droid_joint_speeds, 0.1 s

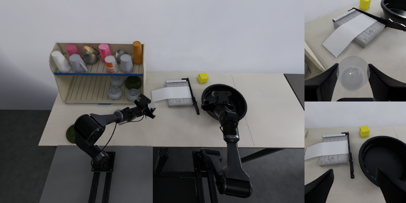R joints -7 50 -44 9 40 -11, 261 -322 281, 76 -2 -65, -2 -100 0, 80. L joints -39 93 -40 13 -11 -9, 311 21 141, 57 -54 -62, -70 -71 -2, 53. Camera -181 33 1017, 52 -2 -86, -1 -100 2

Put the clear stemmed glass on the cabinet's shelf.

[0.00, 0.00, 0.00, 0.00, 0.00, 0.00, 0.19, 0.20, -0.31, -0.14, -0.06, 0.51, 0.03, 0.88]
